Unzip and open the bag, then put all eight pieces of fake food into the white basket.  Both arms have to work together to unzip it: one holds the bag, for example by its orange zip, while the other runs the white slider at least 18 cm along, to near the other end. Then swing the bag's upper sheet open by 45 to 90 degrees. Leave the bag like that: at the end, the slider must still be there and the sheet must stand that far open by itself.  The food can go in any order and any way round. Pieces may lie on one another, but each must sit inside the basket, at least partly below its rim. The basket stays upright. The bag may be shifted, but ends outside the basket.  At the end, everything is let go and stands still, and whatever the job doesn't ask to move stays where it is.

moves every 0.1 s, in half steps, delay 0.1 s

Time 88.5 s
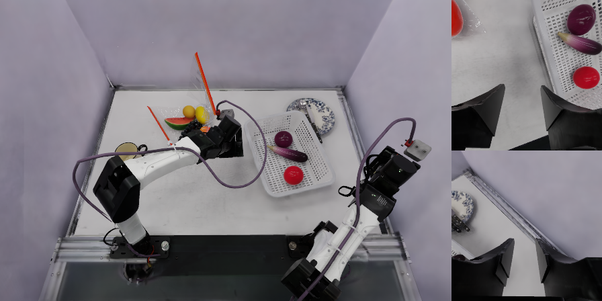C559 R622671348565535567572501430034 L497696379530573562595473485060

L431466520519520509500
L434470520515524508505
L434472523513526505505
L421478526510528507500
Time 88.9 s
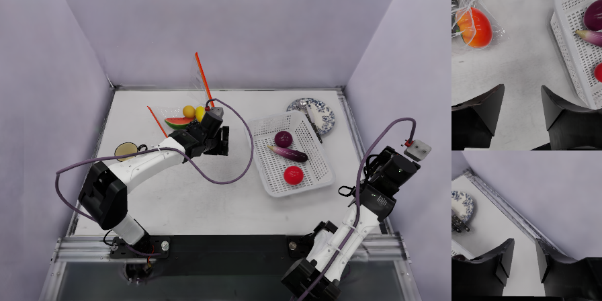C559 R622671348565535567572501430034 L486696381531573561595481475064

L434476523510522505500
L441476524508526503500
L442482523504530504500
L429490529503532506500
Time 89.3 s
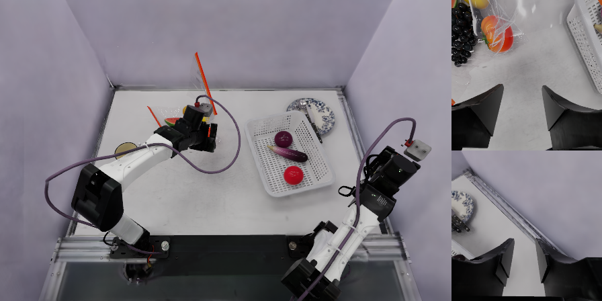C559 R622671348565535567572501430034 L475696386534574559593485465065

L438490524501526504500
L446498527501528507506
L455506533498530510506
L447514546497532511500
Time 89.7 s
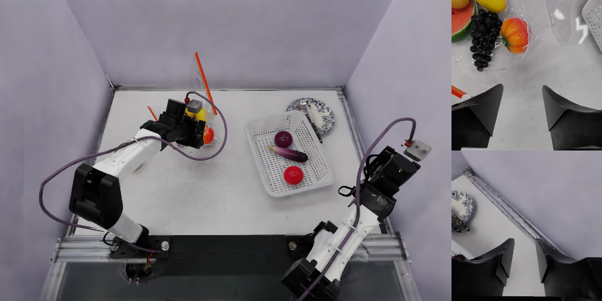C559 R622671348565535567572501430034 L464697390536575556590489458068

L453508540497524508500
L460514542498524510500
L468518545502526511500
L468524557504526513500
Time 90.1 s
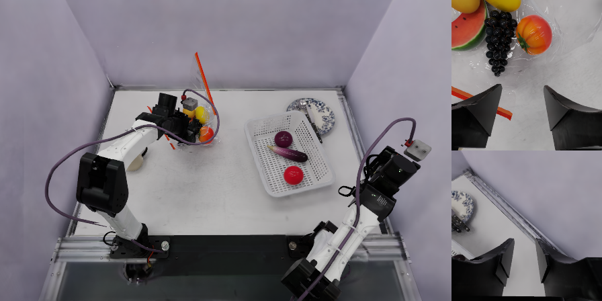C559 R622671348565535567572501430034 L456702398536579549585494448070

L467522549502520511500
L477520543502516509500
L490514536503512506500
L497510532504510504500
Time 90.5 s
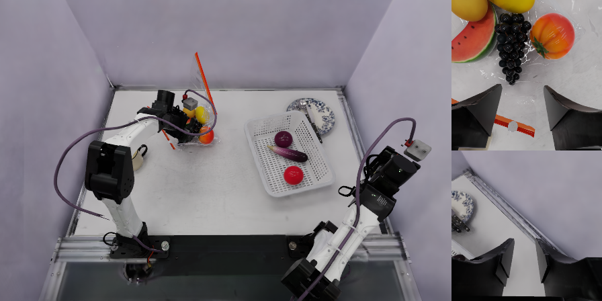C559 R622671348565535567572501430034 L452709405534582546581499441070

L499510531504508502500
L497506530504506502500
L497498532507504499500
L496492534510502499500
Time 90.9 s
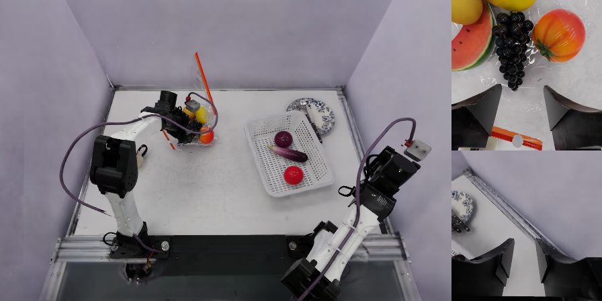C559 R622671348565535567572501430034 L452714407534584543578500438070

L496492531510500499500
L496492531507500499500
L497494532507500499500
L494492529507500499500
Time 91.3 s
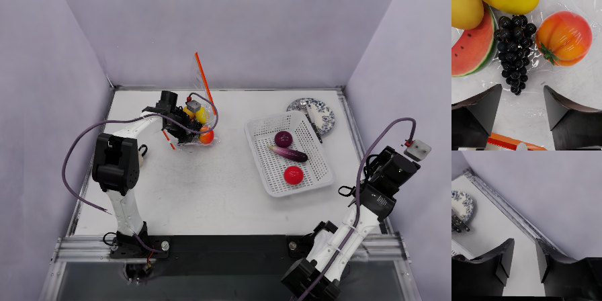C559 R622671348565535567572501430034 L452716409534584543577502437070

L495488524507500499500
L495482521507498499500
L496480520506498497500
L496480520507498496500
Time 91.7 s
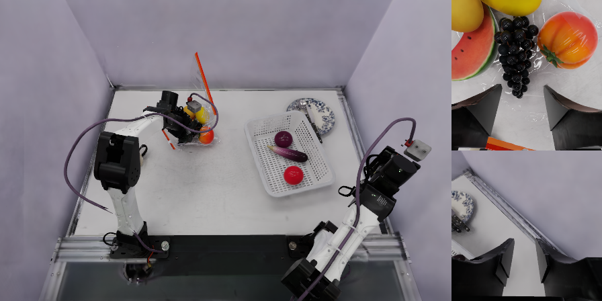C559 R622671348565535567572501430034 L451717409534584543577502436070

L496482520506498497500
L497486514506498497500
L498488510
L501494504
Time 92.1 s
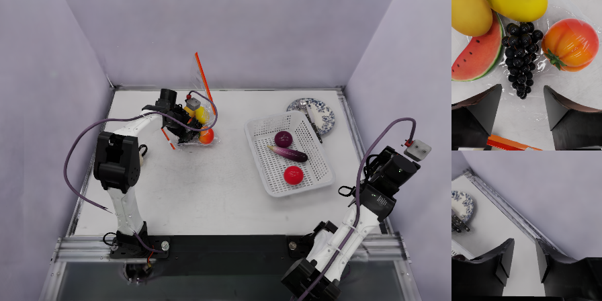C559 R622671348565535567572501430034 L451715412534582546577503437070

hold
L503496500
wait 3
L507514510499502499500
L513528520500504500500
L514550525
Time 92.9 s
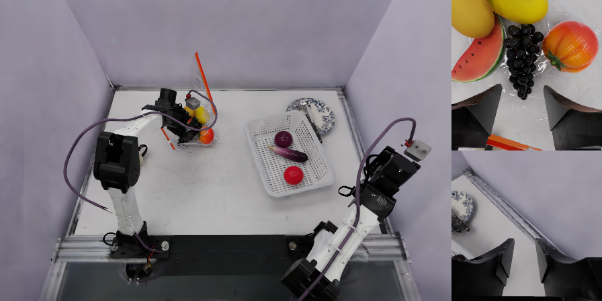C559 R622671348565535567572501430034 L451715413534582546577503437070

L512570519
L511566509
L511556503
L510544496
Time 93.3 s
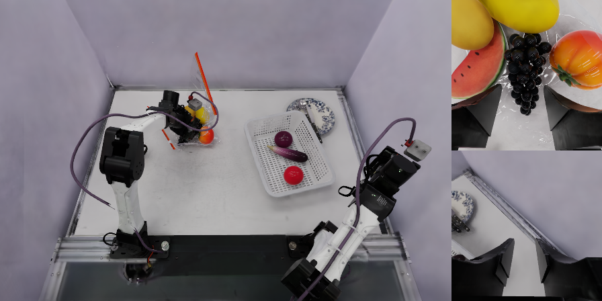C559 R622671348565535567572501430034 L452722417535582546577503437070

L507538493
L505532490496502501485
L505528487496502501485
L505526487496502501489
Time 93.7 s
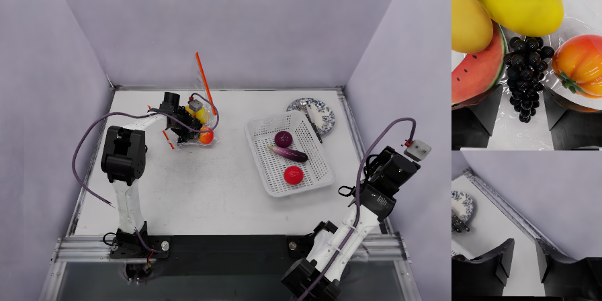C559 R622671348565535567572501430034 L452724418535581547577504436056

L505524485
L505524485
L505524485494502503500
L502520487494502503460
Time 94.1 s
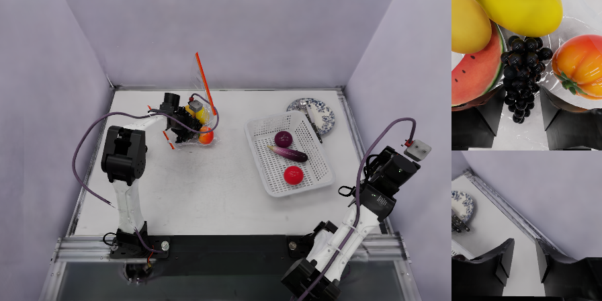C559 R622671348565535567572501430034 L452725417535581547577503436056

L502514490496502501460
L500510492497502503460
L500510492497502503460
L500510492497502503460
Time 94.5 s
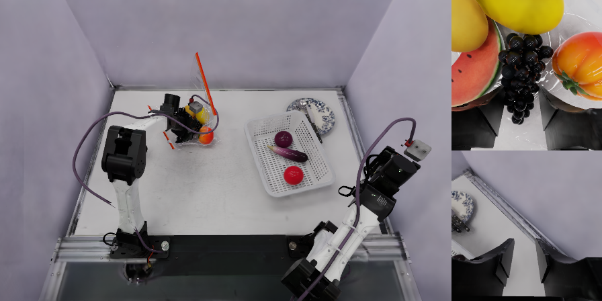C559 R622671348565535567572501430034 L452726417535581547577503436053

L493474493
L483438494
L475404493
L469372496
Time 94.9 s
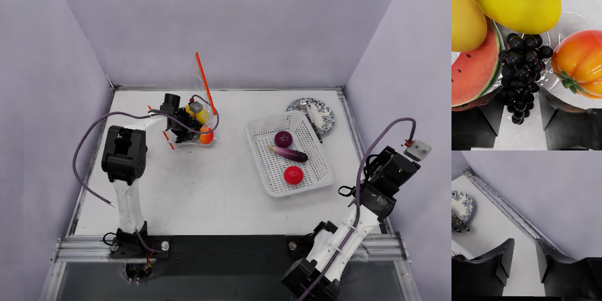C559 R622671348565535567572501430034 L452725416535583543576503435053

L467344503
L470360506507498496490
L467350506509498495490
L476386498509498495490
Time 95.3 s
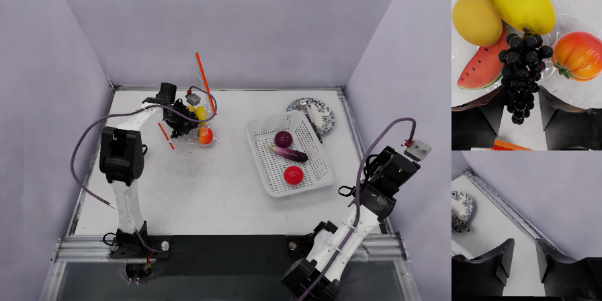C559 R622671348565535567572501430034 L449714417534584542576502435053

L483410496507500496490
L487430495507498496490
L490436498509498495490
L491434505512498495490
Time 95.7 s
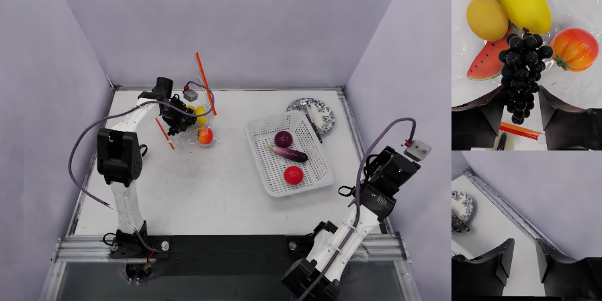C559 R622671348565535567572501430034 L448709415533586540576501435053

L493432510513498493490
L494434511514498495490
L495448510512498495490
L498472504506500497490
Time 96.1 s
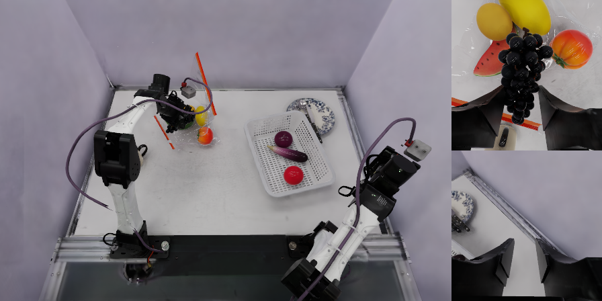C559 R622671348565535567572501430034 L447701417535582545576503435053

hold
L501518499
L500520497
L500520500
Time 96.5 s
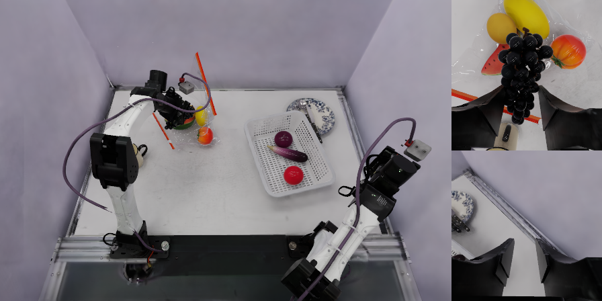C559 R622671348565535567572501430034 L447698417536581546576503435053

L500518500
L501518501
L500518500
L501516501
L500512500
L500504500
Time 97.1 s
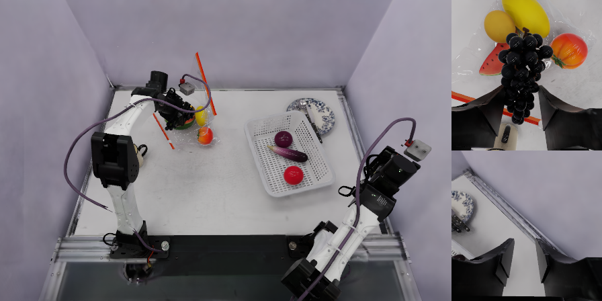C559 R622671348565535567572501430034 L447701417535582544576502435053

hold
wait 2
L502486476502512509490
L506472451505526517490
L506464424506538524490
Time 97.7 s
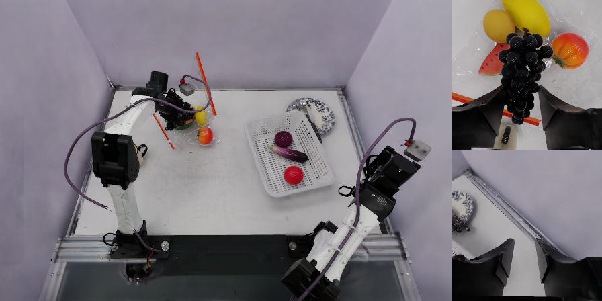C559 R622671348565535567572501430034 L446702416535583543574503433052

L506450405510546529490
L507442401516550529490
L503448402517552528490
L504466404516552529490
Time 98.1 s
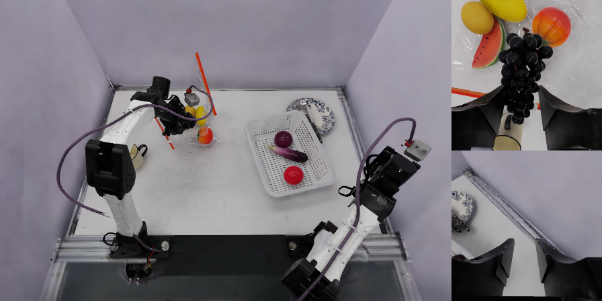C559 R622671348565535567572501430034 L449696402536585539556513419052

L506480403514552528490
L521488405516552526490
L534488407517552525490
L527484435515538519490
